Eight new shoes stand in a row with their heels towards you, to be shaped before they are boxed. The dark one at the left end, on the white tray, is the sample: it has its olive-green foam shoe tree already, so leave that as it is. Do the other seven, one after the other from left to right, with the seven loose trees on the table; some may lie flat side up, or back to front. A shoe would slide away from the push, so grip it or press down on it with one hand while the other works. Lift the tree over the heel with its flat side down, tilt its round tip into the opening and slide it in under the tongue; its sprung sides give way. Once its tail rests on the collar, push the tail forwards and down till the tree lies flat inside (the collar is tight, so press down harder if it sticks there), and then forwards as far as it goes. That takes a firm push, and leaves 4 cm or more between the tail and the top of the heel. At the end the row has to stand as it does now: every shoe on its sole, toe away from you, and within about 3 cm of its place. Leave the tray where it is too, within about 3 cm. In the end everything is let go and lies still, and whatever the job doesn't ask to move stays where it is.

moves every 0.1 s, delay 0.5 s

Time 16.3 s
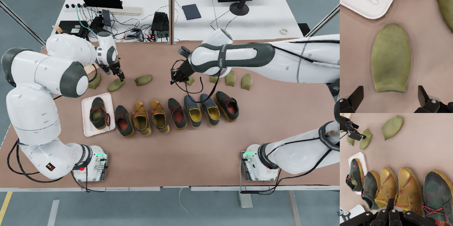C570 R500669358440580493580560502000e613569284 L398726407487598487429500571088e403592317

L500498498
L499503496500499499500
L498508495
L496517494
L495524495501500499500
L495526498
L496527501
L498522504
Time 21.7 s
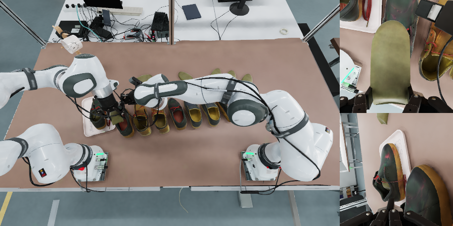C570 R417699340418556490556583498000e568623302 L423684305505591459592512538054e347566258

R493507494 L504500497503499496490
R493507492503499500500 L503500497503499497490
R494508491503499499500 L503500497503499497490
R494509490503499499500 L503499497503499497490
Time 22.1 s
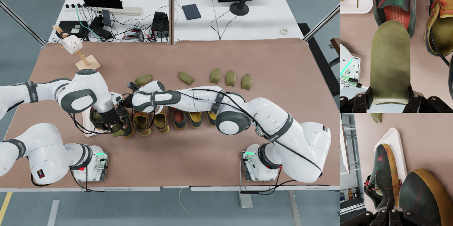C570 R411709340416554491555584497000e563637299 L426686290505590458596508527054e340569254

R495510491503499499500 L502499497502499498490
R495509493 L501499498
R497507497
R498504501
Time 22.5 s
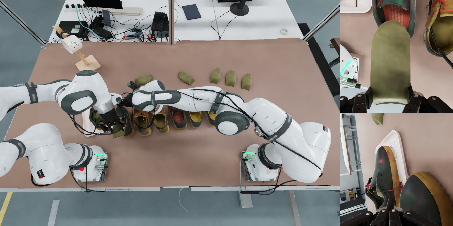C570 R411708341416553491554584497000e563639299 L426687290506591458596507527054e339569253

R500500503
R500498503 L499501502
R501498502 L499501502
L499501502
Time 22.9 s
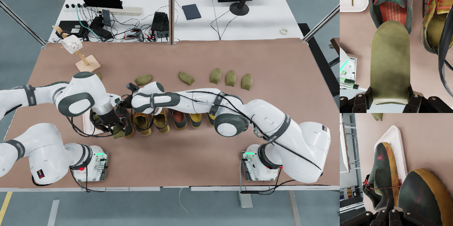C570 R410710339417554491555584500000e562640297 L427686289509591460596503528054e336571252

L499501502
L499501502
L499501502
L499501502
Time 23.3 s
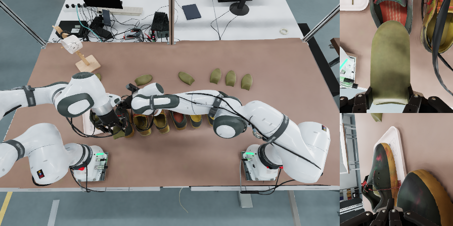C570 R409711339416554492554584500000e561642296 L427686289509591460596503529054e335571251

L499501502
L499501502
R502502497 L498502501
R503503496 L498503501
R504506494499499499500 L497511501
R505508492 L497518501
R504508492 L497529501
R504507494 L497536501
R503506496 L495538505500502501490
R502505497 L494537508501503501490
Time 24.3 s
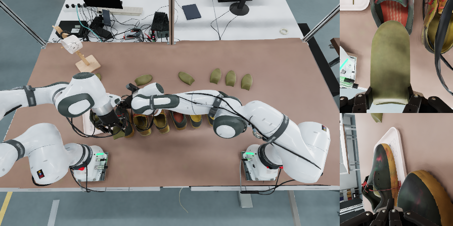C570 R409711339416554492555584500000e561642296 L427687289508591460596504529054e336571252

R502506498 L493534514504503501490
R502507498 L492532518506503502490
R502508498 L490529523508503502490
R503510497 L488527526509502503490
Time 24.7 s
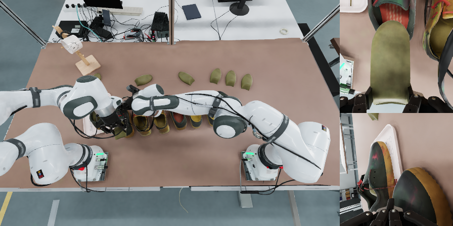C570 R410714338417555492556583500000e561642296 L427694290508592461595504530054e340569255

R503511497 L486523528509502503490
R504513497 L485521529508502503490
R504513496 L485516526507501502490
R504512496 L487512523505501502490
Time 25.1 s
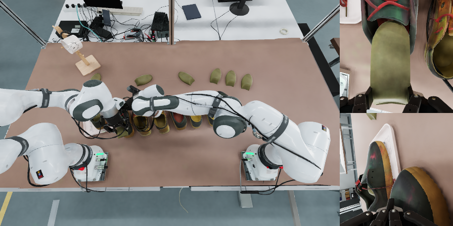C570 R410715337417556492556583499000e561642296 L426702293507593464595505530054e348566260

R504512496 L490507515503501501490
R504512496 L493504510
R504512496 L494501507501502500526
R504512496 L495501505501502500526
